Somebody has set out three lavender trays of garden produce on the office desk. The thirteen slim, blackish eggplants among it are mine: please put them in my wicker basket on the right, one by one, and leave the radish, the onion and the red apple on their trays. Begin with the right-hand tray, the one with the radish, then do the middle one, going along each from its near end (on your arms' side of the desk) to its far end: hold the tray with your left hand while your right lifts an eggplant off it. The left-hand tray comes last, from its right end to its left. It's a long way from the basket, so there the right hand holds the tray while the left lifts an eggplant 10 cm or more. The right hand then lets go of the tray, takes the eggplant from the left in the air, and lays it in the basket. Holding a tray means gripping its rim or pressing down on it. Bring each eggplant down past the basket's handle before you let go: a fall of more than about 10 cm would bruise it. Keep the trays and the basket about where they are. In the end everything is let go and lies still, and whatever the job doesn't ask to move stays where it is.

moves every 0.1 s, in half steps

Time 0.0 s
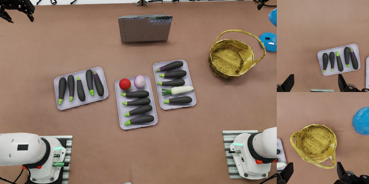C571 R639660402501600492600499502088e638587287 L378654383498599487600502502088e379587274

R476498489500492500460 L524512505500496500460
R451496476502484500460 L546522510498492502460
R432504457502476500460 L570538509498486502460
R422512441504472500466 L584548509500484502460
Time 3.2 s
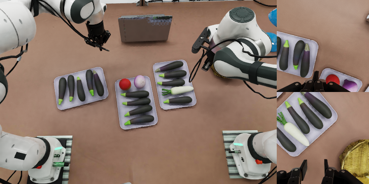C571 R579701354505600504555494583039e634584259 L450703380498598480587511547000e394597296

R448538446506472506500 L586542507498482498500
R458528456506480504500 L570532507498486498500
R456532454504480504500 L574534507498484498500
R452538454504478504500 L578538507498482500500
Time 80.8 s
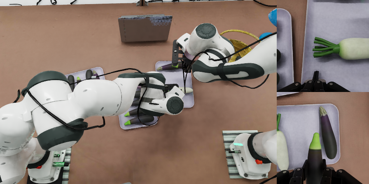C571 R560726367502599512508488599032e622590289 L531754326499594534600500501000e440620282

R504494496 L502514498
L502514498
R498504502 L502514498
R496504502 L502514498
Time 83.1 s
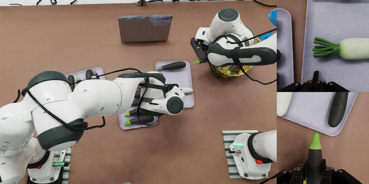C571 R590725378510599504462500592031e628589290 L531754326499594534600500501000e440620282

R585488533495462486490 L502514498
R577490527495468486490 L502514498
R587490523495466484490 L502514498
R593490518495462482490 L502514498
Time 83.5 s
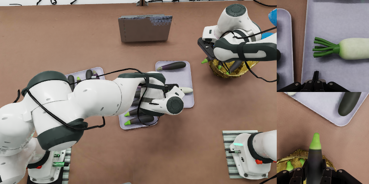C571 R601724381513599502446506584032e630589291 L531754326499594534600500501000e440620282

R584492513497466484490 L502514498
R590492503497466484490 L502514498
R596494494497462482490 L502514498
R591496485497466484490 L502514498
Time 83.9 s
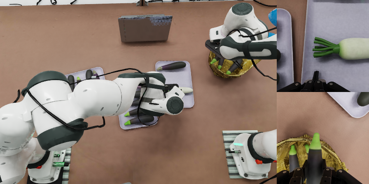C571 R611725382517599501435511575032e631589291 L531754326499594534600500501000e440620282

R595500478497464484490 L502514498
R597504474497462484490 L502514498
R587502477499466486490 L502514498
R571524483500472488490 L502514498
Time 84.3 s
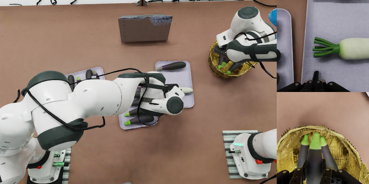C571 R624728379523597499423519561032e633589291 L531754326499594534600500501000e440620282

R554546490502476490490 L502514498
R540568498504482492490 L502514498
R530588503504488494490 L502514498
R524590509502494496490 L502514498
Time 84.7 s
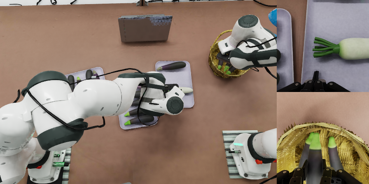C571 R630736378526597501419521554032e634590294 L531754326499594534600500501000e440620282

R520586511 L502514498
R516560513 L502514498
R513536517506500496490 L502514498
R511514518506500496516 L502514498
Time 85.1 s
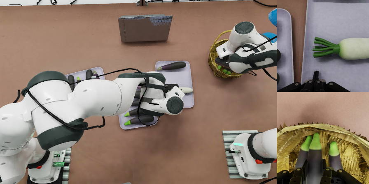C571 R631745377525597500418521554032e634594301 L531754326499594534600500501000e440620282

R509504514506500496516 L502514498
R512496512506498496516 L502514498
R514494511506498496512 L502514498
R512470502506498496500 L502514498
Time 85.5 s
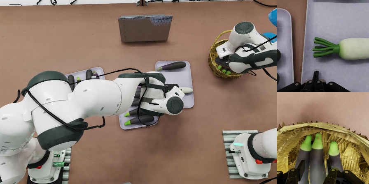C571 R631745378525597500418521554047e634594301 L531754326499594534600500501000e440620282

R510446494506498496500 L502514498
R503412484506500496500 L502514498
R493382470 L502514498
R465386463502506500500 L502514498
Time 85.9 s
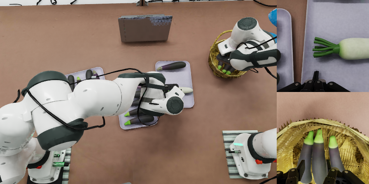C571 R630736378526597501419521555047e634591296 L531754326499594534600500501000e440620282

R443402460504512502500 L502514498
R435428462504514504500 L502514498
R425458467502520506500 L502514498
R417478475502526506500 L502514498
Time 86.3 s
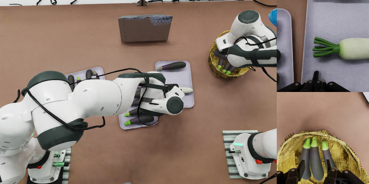C571 R620726375522598501422517561047e633587286 L531754326499594534600500501000e440620282

R411486481502528506500 L502514498
R404492492502530506500 L502514498
R402496500502532508500 L502514498
R400502506502532508500 L502514498
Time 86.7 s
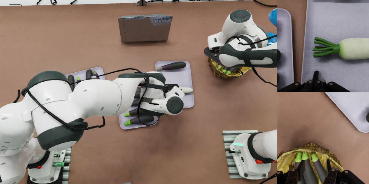C571 R606724373517599500431512571047e631587286 L531754326499594534600500501000e440620282

R400512510500532508500 L502514498
R399518514500532508500 L502514498
R399522514500532508500 L502514498
R427518513498524504500 L502514498
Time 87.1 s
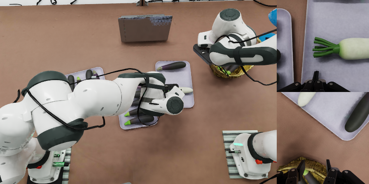C571 R592726374511599498441508580047e628589290 L531754326499594534600500501000e440620282

R425518513500524504500 L502514498
R421516513500526506500 L502514498
R407516514500530508500 L502514498
R426514511500522504500 L502514498
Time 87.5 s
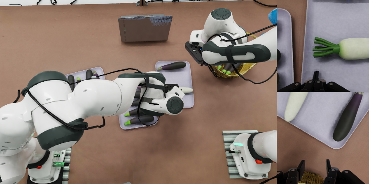C571 R581728375507600497450506586047e626591294 L531754326499594534600500501000e440620282

R421516513500524506500 L502514498
R417518513500526506500 L502514498
R405520514502530508500 L502514498
R425516513502522506500 L502514498
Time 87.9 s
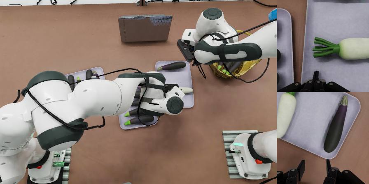C571 R570729375503600497459504591047e623593298 L531754326499594534600500501000e440620282

R419518515502524506500 L502514498
R413520517502526508500 L502514498
R407520518502528508500 L502514498
R421518515502522508500 L502514498
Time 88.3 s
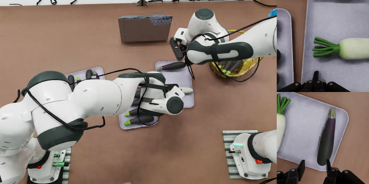C571 R559731376499600497469503595047e620596302 L531754326499594534600500501000e440620282

R429518515502520506500 L502514498
R437514516502520506500 L502514498
R443512516502518504500 L502514498
R447510514502516504500 L502514498
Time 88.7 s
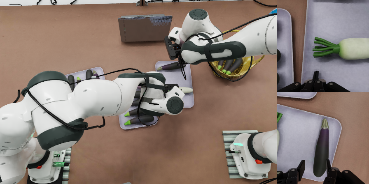C571 R552732378496600497477502597047e617598304 L531754326499594534600500501000e440620282

R454510512502514504500 L502514498
R458510510502512504500 L502514498
R464510509502512502500 L502514498
R466508509502512502500 L502514498
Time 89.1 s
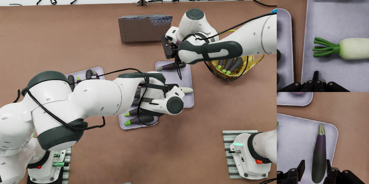C571 R547732378494600497481502598047e616600306 L531754326499594534600500501000e440620282

R466508509502510502500 L502514498
R466508509502510502500 L502514498
R472508509502508502500 L502514498
R478508507502508502500 L502514498
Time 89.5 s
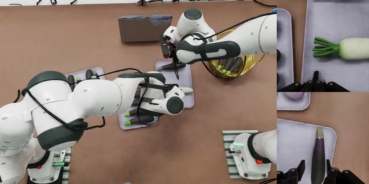C571 R545732379493600497483502599047e615600306 L531754326499594534600500501000e440620282

R482508507502506500500 L502514498
R484508505502506500500 L502514498
R486506505 L502514498
R486506505 L502514498
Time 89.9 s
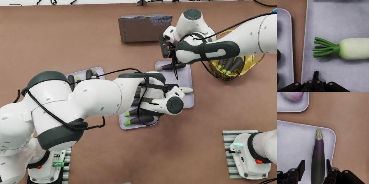C571 R544732379493600497484501599047e615601307 L531754326499594534600500501000e440620282

R488506506 L502514498
R494506506 L502514498
R500504506 L502514498
R506502506 L502514498
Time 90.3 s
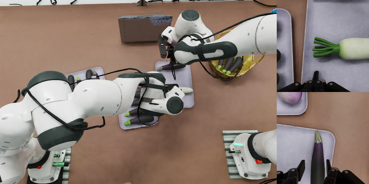C571 R542733379493600498486501599047e614602307 L531754326499594534600500501000e440620282

R506500504 L502514498
R504498502 L502514498
L502514498
L502514498
L502514498
R504498500 L502514498
R504498500 L502514498
R504498500 L502514498
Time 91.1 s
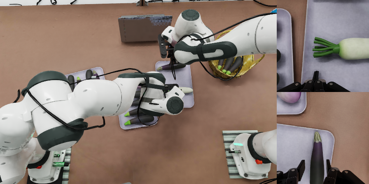C571 R542733379493600498486501599047e614602307 L531754326499594534600500501000e440620282

R504498500 L502514498
L502514498
L502514498
L502514498
R502514500502504498500 L502514498
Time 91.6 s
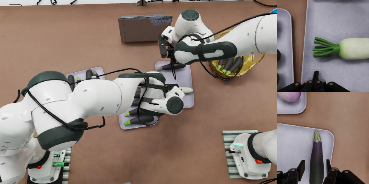C571 R543733380493600498486501599047e614602308 L531754326499594534600500501000e440620282

R500530500502506496500 L502514498
R496560500500506496500 L502514498
R492588498 L502514498
R492580498 L502514498
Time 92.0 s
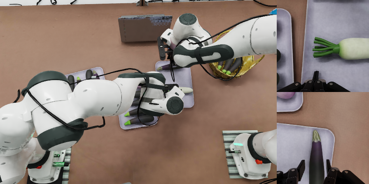C571 R543740379495600499488500599047e612604309 L531754326499594534600500501000e440620282

R492582500 L502514498
R494578502 L502514498
R494566502 L502514498
R494556502 L502514498
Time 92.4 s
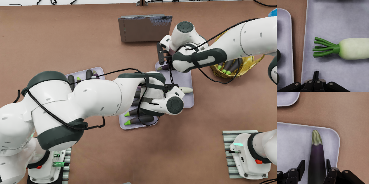C571 R543750378495600499488501599047e609609314 L531754326499594534600500501000e440620282

R494538502 L502514498
R494524504 L502514498
R494512504500500500460 L502514498
R494506506500500500460 L502514498
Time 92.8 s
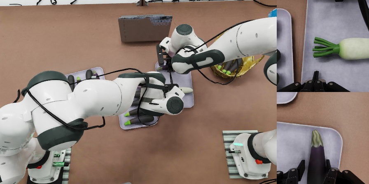C571 R543753378495600499488501599041e609611315 L531754326499594534600500501000e440620282

R494506504500500500460 L502514498
R496506504500500500465 L502514498
R496506502500500500466 L502514498
R498506502500500500467 L502514498
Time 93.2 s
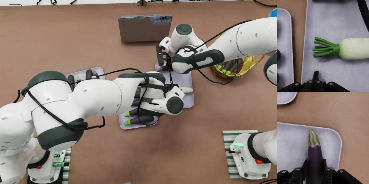C571 R543753379495600499488500599033e609610315 L531754326499594534600500501000e440620282

R498506502500500500467 L502514498
R500504500 L502514498
R500486500 L502514498
R502466500 L502514498
R512432500 L502514498
R524400497 L502514498
R553376486 L502514498
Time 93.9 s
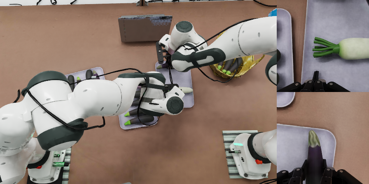C571 R542748381496600501488499599033e610608313 L531754326500594534600500501000e440620282

R575362477 L502514498
R596366462 L502514498
R610376448494498502490 L502514498
R588412443494498504490 L502514498
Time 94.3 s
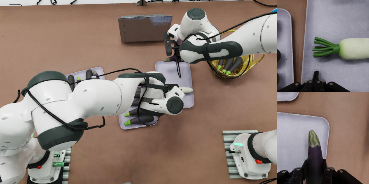C571 R553731383497600502490498599033e616600305 L531754326500594534600500501000e440620282

R560446446494496504490 L502514498
R532472449494496504490 L502514498
R516486455492496504490 L502514498
R510488460492496504490 L502514498
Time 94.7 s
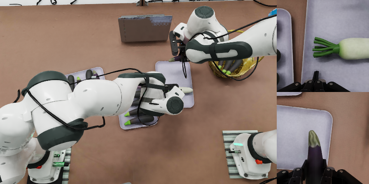C571 R557728380497600502489498599033e620596301 L531754326500594534600500501000e440620282

R511486466494498504490 L502514498
R513484472 L502514498
R513484480 L502514498
R508486488 L502514498
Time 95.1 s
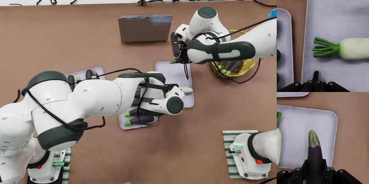C571 R558726377495600499489500599033e621594299 L531754326500594534600500501000e440620282

R504492494 L502514498
L502514498
R498504502 L502514498
R496506504 L502514498
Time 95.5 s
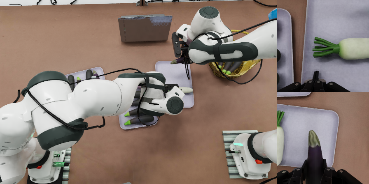C571 R559725376495600499488500599033e622593297 L531754326500594534600500501000e440620282

R496506506 L502514498
R496506506 L502514498
R496506506 L502514498
R496506506 L502514498
R496506506 L502514498
R496506506 L502514498
R526502509498490498490 L500492500
R556498512498480494490 L498472500
R556496512498482494490 L498470500
R574492513498478492490 L498450500
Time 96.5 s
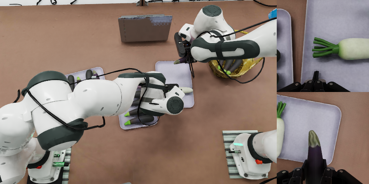C571 R564726377497600498481502598033e623593298 L532753326500594534600500501000e440620281

R584488511500474490490 L496430500
R598484510501470486490 L492412498
R608480510503468484490 L486400495
R616476508503466482490 L480396493
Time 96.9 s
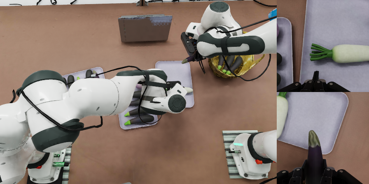C571 R576726380500600495467504594033e625593298 L534745328502593536600498502000e438617281

R618474506503466482490 L476398489496502506500
R618474502503466482490 L473402485494500506500
R618474498503466482490 L471408483492500506500
R618476496503466482490 L469410481490500506500
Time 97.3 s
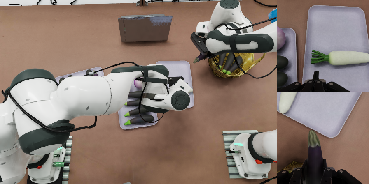C571 R591725383506600495453507588033e628592296 L535733329502593537600497502000e434612279

R618478490503464482490 L454422486488494506500
R619480487503464482490 L442434492484488505500
R619480485503464482490 L432442497482486505500
R617482478505464482490 L426456501480484505500
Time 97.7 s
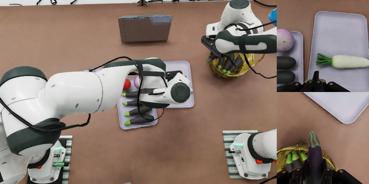C571 R604724383512599495441511580033e630590294 L532727330500594535600497507000e430608279

R615484476505464484490 L422466499480482505500
R613486474505464484490 L420474497480482503500
R581484479506474488490 L436478488482488503500
R581488479506474488490 L437478486482488503500
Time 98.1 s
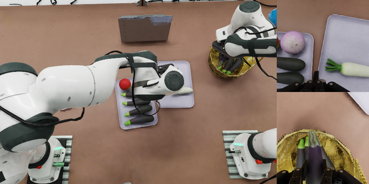C571 R620725380518598496429516569033e633589290 L523725335497596529598498518000e426605281

R585492477507472486490 L437476486482486503500
R599496476507468486490 L432476489480484503500
R577494479506474488490 L442474486482490503500
R567514479506476490490 L432474489480486501500
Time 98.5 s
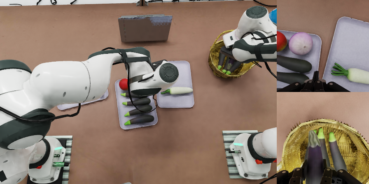C571 R631726378523597499422519559033e635588288 L518725337495597524596499527000e423604282

R557534480506476490490 L422474491478482501500
R543530484506480492490 L430474487480486501500
R529548485504486494490 L424472491478482501500
R516564491504490496490 L418472491476478501500
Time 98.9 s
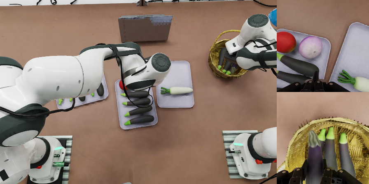C571 R637731375526597502418521553033e636588289 L510725341493598517593500537000e420602284

R512570494504494498490 L410474495474476499500
R512574496 L404474498474474499500
R512554498 L400474498474474499500
R510534498 L402472498474472499500
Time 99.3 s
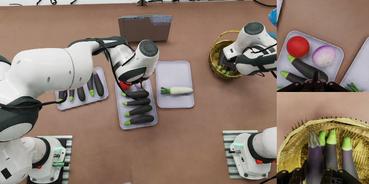C571 R638741374525597502417521552033e636590295 L498725345492599507586504551000e415600285

R508516500504498496514 L404472496472472497500
R508504502504498496514 L406472494472472497500
R508496500504498496514 L408472495472474497500
R510494498504500496511 L410472493474474495500
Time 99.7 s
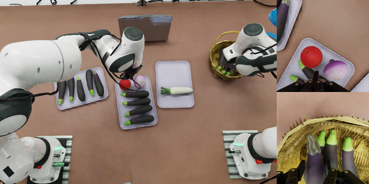C571 R638742374525597501417521552047e637591296 L485725350492600496576509564000e411598287

R510466492 L414472495474472495500
R513440486 L418472495472472495500
R499412484 L426482497474476493500
R485392481504500498500 L436494500476478493500
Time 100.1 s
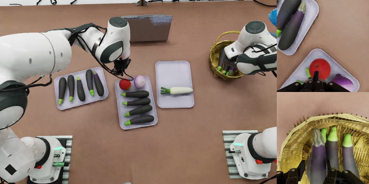C571 R638737374526597502418521553047e636589293 L473726356494599486565515575000e407598290

R475396477 L450498494478484493500
R451420476504504500500 L466514487482488493500
R429446475504508502500 L481530481484494491500
R411466477502510502500 L489544482484496491500
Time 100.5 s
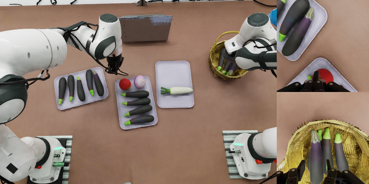C571 R631726374525597503418519554047e635586284 L466729358495598481558519579000e406598292

R429480481502510502500 L499534482488498492500
R429482483502512500500 L503538484490500492500
R424480487502514502500 L507540484492502492500
R412478489502516502500 L507546484492502490500
